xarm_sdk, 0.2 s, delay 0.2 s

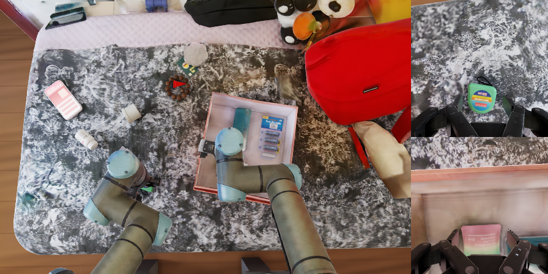R 475 -106 36, 0 0 -100, 97 -26 0, 84. L 391 182 44, -10 2 -99, 18 98 0, 72. Camera 328 -37 1097, 21 0 -98, -2 -100 0
right.set_servo_cartesian([474.7, -105.7, 36.4, -179.8, 0.1, 75.0])
right.set_gripper_position(815)
left.set_servo_cartesian([390.7, 181.9, 44.2, 180.0, -6.1, 169.8])
left.set_gripper_position(697)

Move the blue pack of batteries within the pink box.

right.set_servo_cartesian([485.5, -133.2, 76.9, -180.2, 0.0, 78.6])
right.set_gripper_position(850)
left.set_servo_cartesian([390.6, 181.7, 44.3, 180.0, -6.0, 169.8])
left.set_gripper_position(695)
